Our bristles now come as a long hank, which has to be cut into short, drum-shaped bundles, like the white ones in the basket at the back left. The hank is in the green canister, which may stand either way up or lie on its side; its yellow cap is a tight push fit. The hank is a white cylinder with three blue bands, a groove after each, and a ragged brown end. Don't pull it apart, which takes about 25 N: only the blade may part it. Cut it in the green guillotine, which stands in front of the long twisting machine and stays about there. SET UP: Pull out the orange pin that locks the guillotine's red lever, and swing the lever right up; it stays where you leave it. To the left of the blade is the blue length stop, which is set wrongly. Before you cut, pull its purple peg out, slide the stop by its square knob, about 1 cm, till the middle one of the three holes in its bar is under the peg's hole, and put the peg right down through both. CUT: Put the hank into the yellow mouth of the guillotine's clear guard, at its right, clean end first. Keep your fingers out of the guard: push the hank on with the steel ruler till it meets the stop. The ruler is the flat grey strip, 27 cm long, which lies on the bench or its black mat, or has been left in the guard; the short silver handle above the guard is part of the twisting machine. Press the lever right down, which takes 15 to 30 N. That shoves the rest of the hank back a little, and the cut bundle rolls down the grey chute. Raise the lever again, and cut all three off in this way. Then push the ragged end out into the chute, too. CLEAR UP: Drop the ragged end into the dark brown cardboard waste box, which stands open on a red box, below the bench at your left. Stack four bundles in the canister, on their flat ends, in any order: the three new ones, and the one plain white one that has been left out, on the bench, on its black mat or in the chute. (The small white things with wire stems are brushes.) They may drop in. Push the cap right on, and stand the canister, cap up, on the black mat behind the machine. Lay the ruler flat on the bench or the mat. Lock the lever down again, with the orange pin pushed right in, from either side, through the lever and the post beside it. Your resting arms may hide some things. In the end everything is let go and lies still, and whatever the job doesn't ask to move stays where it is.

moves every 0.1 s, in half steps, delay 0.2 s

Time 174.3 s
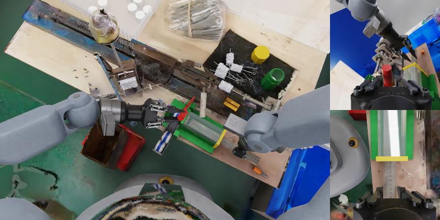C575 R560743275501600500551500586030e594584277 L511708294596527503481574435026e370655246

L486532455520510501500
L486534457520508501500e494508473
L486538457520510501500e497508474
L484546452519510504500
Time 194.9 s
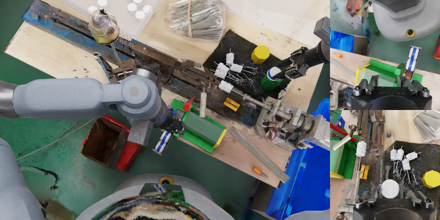C575 R590713335463593507542510590041e608582264 L506714284531595494411531534041e394640286

R543552521501492478490 L471564482506512517500e524502515
R545554520501492478490 L470566486508512517500e526500517
R540552515499494480490e488534528 L472560488508512517500
R528534510500496488490e496524515 L483536492506508511500
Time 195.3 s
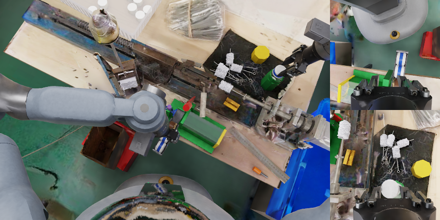C575 R598722340478597507538502593041e604585270 L500727280518598498412517544041e398642288

R509514505 L487530492503504510500
R502502502 L485532494503504510500e522490515
L487532490503506510500e525484519
L488524498505506507500
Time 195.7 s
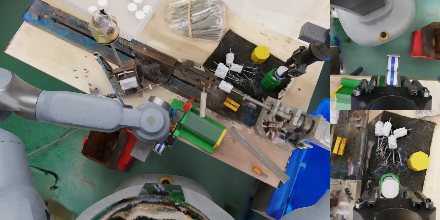C575 R602726341483598507536500593041e602589272 L497734279511599500413509548041e402642290

L492520497503504506500
L492516497
L493516495501502504500e518484514
L493516495503502504500e520478517
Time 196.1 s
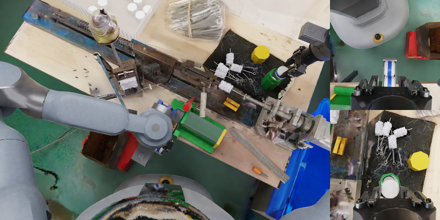C575 R602726341483598507536500593041e602589272 L495738279507600503414504551041e406640293

L494512499503504504500
L494512499503502504500
L498508500
L500504498e513488508
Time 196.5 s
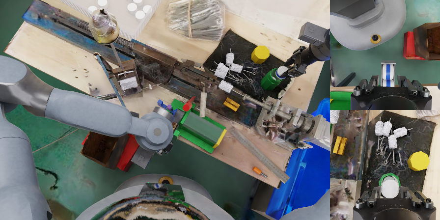C575 R602726341483598507536500593041e602589272 L494740278504600504415502552041e408638294

L499504496e511488509
L500500500
hold
hold
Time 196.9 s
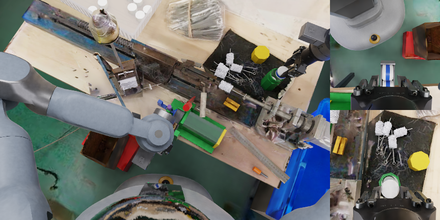C575 R602726341483598507536500593041e602589273 L493741278504600505415501552041e409638295

hold
R495510505 L502520500
R487518508 L502538502
R487520506 L498538498
R492518503 L498526498
R498518502 L500512500498498502475
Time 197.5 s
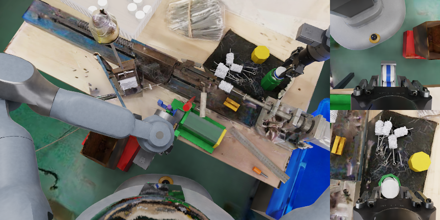C575 R600729341483598507536500593041e601591274 L494746278504600505415501552041e410639295

R498518502 L500506498498498502475e511492507
R498510502500500500516 L500502500500500500481
R498502502500502500516 L500502502500500500490
R497498504500502500513 L500502500500500500490
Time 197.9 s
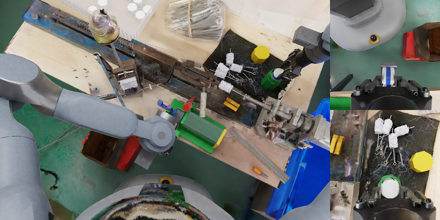C575 R600733341483598506536500593042e601593275 L494747278503600504415501552027e412640296

R496500503 L500502502500500500490
R496500503
hold
hold
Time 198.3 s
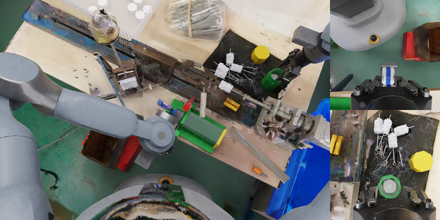C575 R600733342483598506536500593055e601592275 L494747278503600504415501552027e412639296

R500480500
R500460500
R482430482500502516500 L500456500
R465416462498506531500 L500412500
R459432451496510533500 L512400498495496491490
R456452453495508527500e543488444 L522416499490492483490
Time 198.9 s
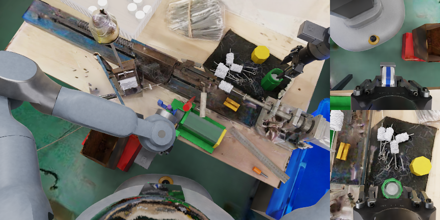C575 R596721338473596506538505592055e605587269 L493739278502600503414500551027e410636296

R453466452493506523500e538496451 L520430499488490483490
R452466454493506523500 L522430499486490484490
R449466452493506525500 L522428499486490484490
R451468450493506525500 L521428503488490483490
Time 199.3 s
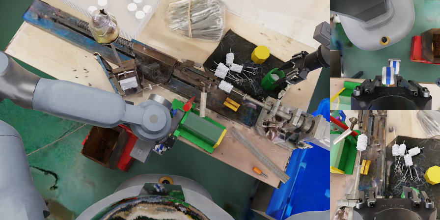C575 R588713329457590504541516590055e613585259 L497724277513599494412514545027e403628294

R451472448493506525500 L524432501488490483490
R449472446493506523500 L527436505488488483490
R449472446491506523500 L529438504490488483490
R468482468494502515500 L515464506495494491490
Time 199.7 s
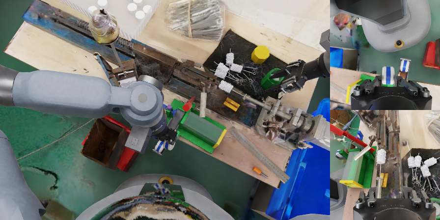C575 R578707319443582502542527587055e618585251 L502711276525596486411529535027e396624291

R472484467496504515500 L521470505496494488490
R460476457494506519500e527514456 L531462506492490485490
R450472444491506525500 L538454513492488483490
R468482468496502515500 L524474511497492490490e491514493
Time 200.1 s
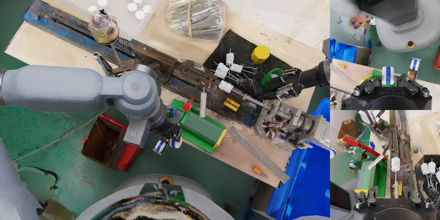C575 R571703311433574501541536584055e621586245 L507703277535592483412538528027e393623289

R470482468496502515500 L528480514498492488490e495522495
R462476457494504519500 L542478513496490484490
R456474441491504523500 L549472520496486482490
R471482463494502513500 L557478523495486480490
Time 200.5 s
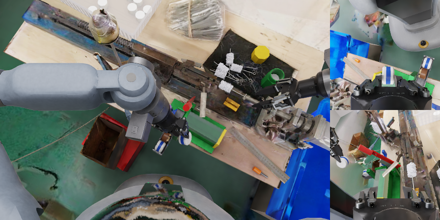C575 R563699303424565500538544581055e625588238 L514698279544588483415547522027e392625289

R488492487e508508483 L566484526497486480490
R498496500e505506491 L562490524500488482490
L562492524500488482490e519546504
L564496528498486482490e523552503
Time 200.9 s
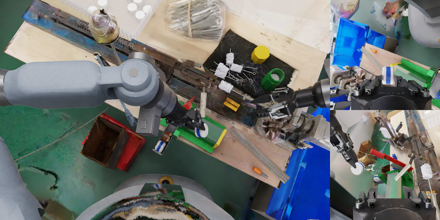C575 R560697299421561499536549579055e627590234 L526694284557581486420559513027e395630289

L566498526498486482490
L564502530498486484490
L562506528496486486490
L556508529496488488490
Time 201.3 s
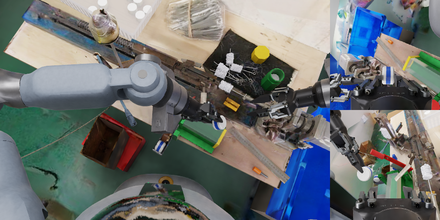C575 R560697299420561499536549579055e627590233 L539694289568573491427568505027e399638290

L533506518499492492490e518530500
L520512517496494499490e516528498
L520518515492494501490
L522518517492492499490
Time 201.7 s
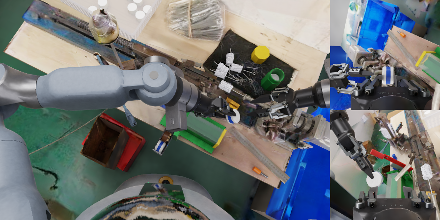C575 R560697299420561499536549579055e627590233 L547696293572569494431572499027e404643291

L516516516494494499490
L512512513494496501490
L511510511496496501490
L509508509
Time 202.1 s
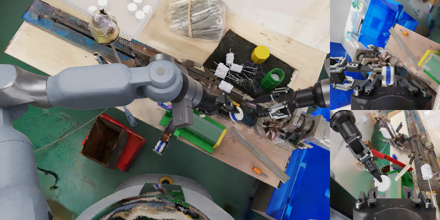C575 R560697299420561499536549579055e627590233 L550699296572569494431572493027e407646291

L509508507496496499490
L509508507
L509508507496496501490
L507504505
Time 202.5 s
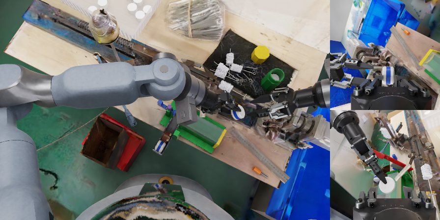C575 R560697299420561499536549579055e627590233 L552701297572569494431571490027e409647292

hold
hold
hold
hold
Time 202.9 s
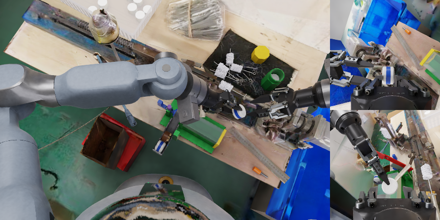C575 R560697299420561499536549579055e627590234 L553701298572569494431571489027e410647292

R484514498
R465526497500500502500
R467524492
R479518495
R490508501500500500475
R496504499500500500475
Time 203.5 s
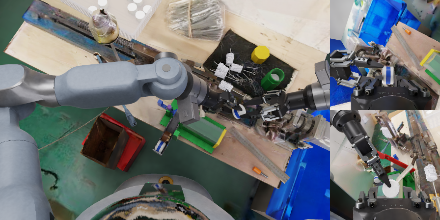C575 R555701298420560499536549580055e627591236 L553701298572569494431571489027e410647292

R498502500500500500482
R498500498500500500490
R498500498500500500490
R498500498500500500490
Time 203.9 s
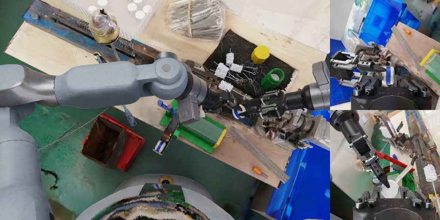C575 R555701299420560500536548580040e627591236 L553701298572569494431571489027e410647292

L500500500500500500516
L500500500500500500516
L500500500500500500513
hold
hold
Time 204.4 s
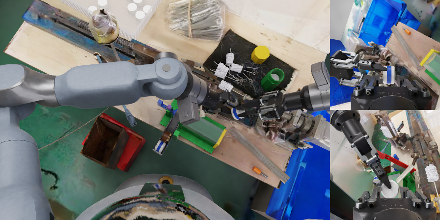C575 R554701298420560499536549580040e627591236 L553701298572569494431571489041e410647292

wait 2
L478478503
L456458504
L454454506
R521504521505500491490 L455476480507510507500
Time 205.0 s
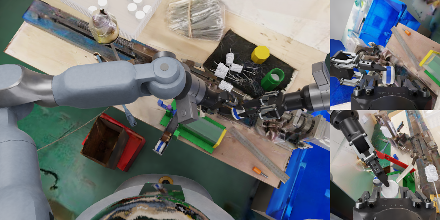C575 R554701298420560499536549580040e627591236 L549697299572569494431571488041e407646292

R540508543510500481490 L446494459510518517500
R540506547510502481490 L448498458511518519500
R540506543508498481490 L447510465510516517500e485490494
R546510544505496479490 L439522468511516519500e481498490
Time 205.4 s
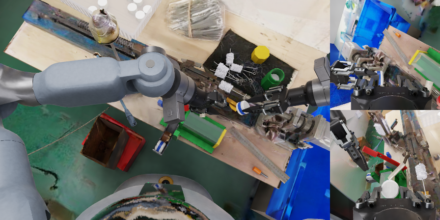C575 R560702305426567503541541582040e626589238 L539694294565575492424565498041e402641290

R547508552507496477490e485488526 L437528466511516519500
R547508550505496477490e485490526 L439530468511516519500
R547508548505494479490 L438538472511516519500
R547508550505494477490 L438540474511516519500
